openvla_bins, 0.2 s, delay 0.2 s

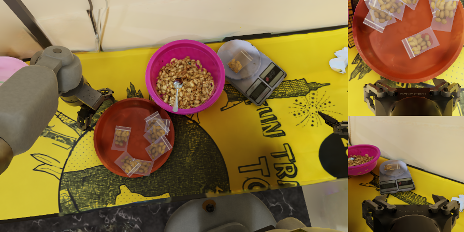R 429 -40 748, -43 -51 74, 83 -55 11, 102. L -224 4 891, 13 35 93, -55 81 -23, 102. Camera 868, -1 -29 -96

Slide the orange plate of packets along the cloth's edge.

128 128 128 128 128 128 255 143 144 123 127 126 112 255
